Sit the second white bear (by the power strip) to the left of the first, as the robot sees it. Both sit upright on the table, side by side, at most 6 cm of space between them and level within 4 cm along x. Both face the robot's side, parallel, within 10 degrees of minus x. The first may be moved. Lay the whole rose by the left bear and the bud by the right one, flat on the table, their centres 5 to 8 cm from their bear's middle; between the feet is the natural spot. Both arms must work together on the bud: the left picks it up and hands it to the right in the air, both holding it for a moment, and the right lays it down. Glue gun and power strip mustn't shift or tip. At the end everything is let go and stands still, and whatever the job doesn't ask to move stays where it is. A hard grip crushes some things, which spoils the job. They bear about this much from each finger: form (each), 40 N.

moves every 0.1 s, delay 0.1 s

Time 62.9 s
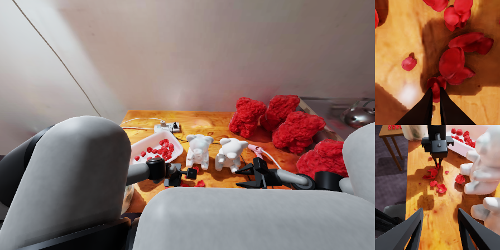C546 R549629300415550516518500598044e622534252 L491666309524597497490499401008e420571267

hold
hold
R500499500500500500495 L499484500
R500500500500500500495 L499469500
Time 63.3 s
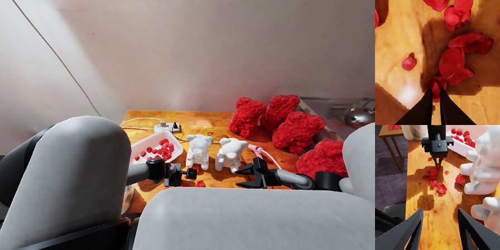C546 R549629300415550516518500598042e622535252 L492665309524597497490500401008e419569267

R500500500500500500494 L497463501
R500499500500500500495 L502470500499500496500
L510476496498500491500
L519482498499501487500
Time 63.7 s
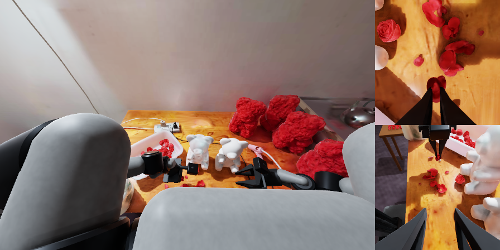C546 R549629300415550516518500598034e622535252 L493653309529596497489500401008e417563267

L524487496498501484500e498490502
L527489494497502483500e500493504
L524488499498502485500
R485502502 L523488502499501486500
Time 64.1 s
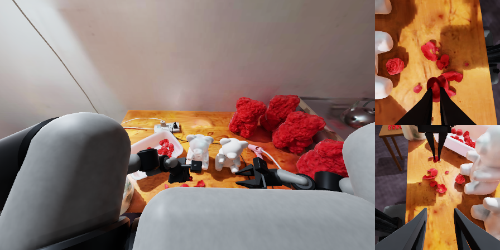C546 R549629300415550516518500598034e622536253 L505646307552585492486499401008e416561267

R471504505 L522490500499501486500
R465503505 L519494496498501488500
R469502503 L520492497498500488500e503503503
R478505502 L520492498498500488500e504503505
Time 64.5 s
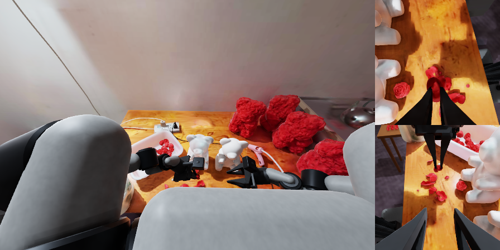C546 R539631302415550516518500598034e622540255 L513643306567574489484500401008e416563267

R481504502 L519492498499501490500
R487502500 L511494501500501494500
R490502500 L510495500499500495500
R491503501 L509496499499500495500
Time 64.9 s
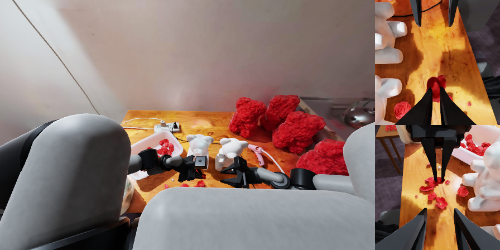C546 R535632303415550516518500598034e621544256 L518641306573567488483500401008e417565268

R490502501 L511495499499501494500
R493503501 L509496499499501495500
R494503501 L508497499499500496500
R493503501 L508496498499500495500
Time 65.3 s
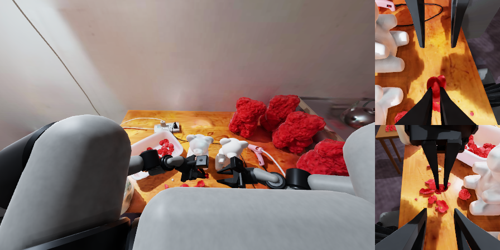C546 R532633303415550515518500598034e621547257 L522639306577562487483501402008e418567268

R493503501 L508496498499500495500
R495502501 L505498499499500497500
R498501501 L503499500
L502499500
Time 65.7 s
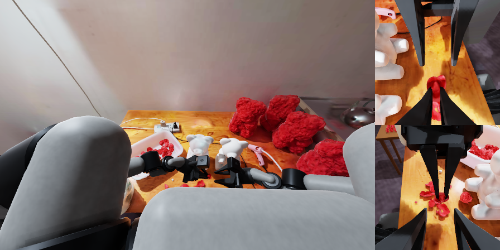C546 R530634303414549515518500598034e621549257 L524638305580558486482501402008e418568267

hold
hold
hold
hold
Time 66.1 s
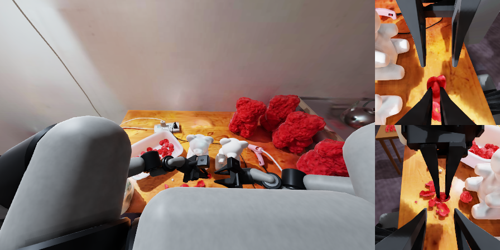C546 R530634303415550515518501598034e620549258 L524638305581558486482501402008e419568267

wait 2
R497500501
R494501502
R492501503
R493502503
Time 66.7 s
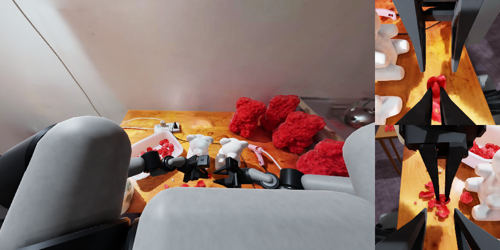C546 R528635304415550515518500598034e620551258 L524638305581558486482501402008e419568267

R496502502
R497503502
R496503503
R496502502
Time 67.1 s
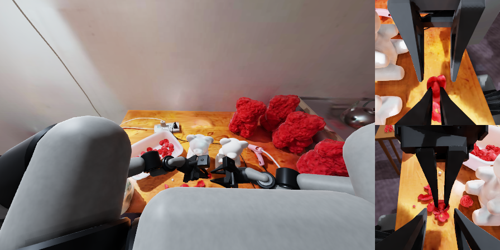C546 R526635305415550515518500598034e620552259 L524638305581558486482501402008e419568267

hold
hold
R502501501
R502501500
hold
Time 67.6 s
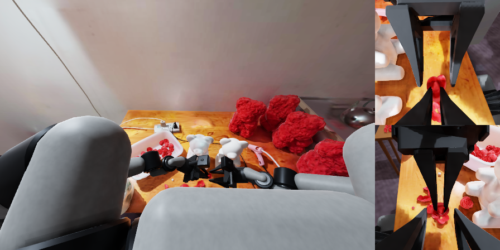C546 R525636305415550515518500598034e619553259 L524638305581558486482501402008e419568267

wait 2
R500500500500500500495
R500500500500500500495
R500499500500500500495
R500499500500500500495
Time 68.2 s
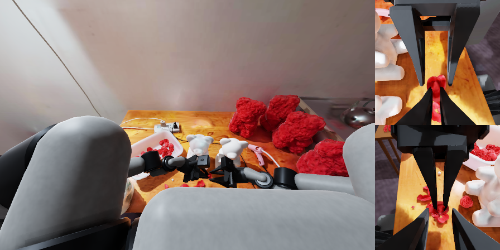C546 R525636305415550515518500598028e619553259 L524638305581558486482501402008e419568267

R500499500500500500495
R499499500500500500495
R499499500500500500495
R500499500500500500495
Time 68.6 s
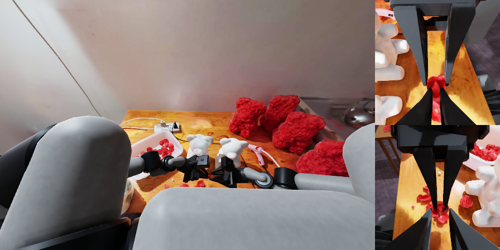C546 R525636305415550516518500598020e619553259 L524638305581558486482501402008e419568267

R500499500500500500495
R500499500500500500495
R500499500500500500495
R500499500500500500495
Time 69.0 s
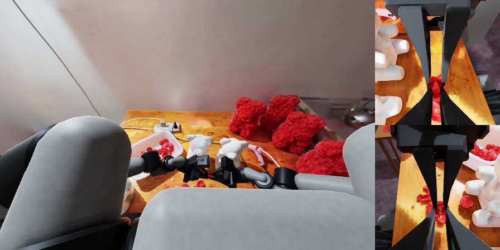C546 R525636305415550516518500598012e619553259 L524638305581558486482501402008e419568267

R500499500500500500495
R500499500500500500495
R500499500500500500495
R500499500500500500495
